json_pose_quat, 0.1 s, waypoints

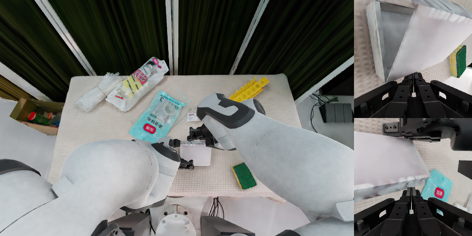R 430 -49 100, -7 57 -82, -1 82 57, 1. L 316 -51 42, -3 -64 -77, 1 -77 64, 1. Camera 194 11 884, 38 0 -92, 4 -100 1
{"right": {"position": [0.430, -0.049, 0.100], "rotation": [0.029, 0.015, -0.954, -0.299], "gripper": 0.001}, "left": {"position": [0.316, -0.051, 0.042], "rotation": [0.341, 0.940, 0.000, -0.015], "gripper": 0.001}}

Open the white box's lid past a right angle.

{"right": {"position": [0.407, -0.049, 0.118], "rotation": [0.040, 0.021, -0.952, -0.302], "gripper": 0.000}, "left": {"position": [0.321, -0.050, 0.043], "rotation": [0.340, 0.941, 0.006, -0.008], "gripper": 0.000}}
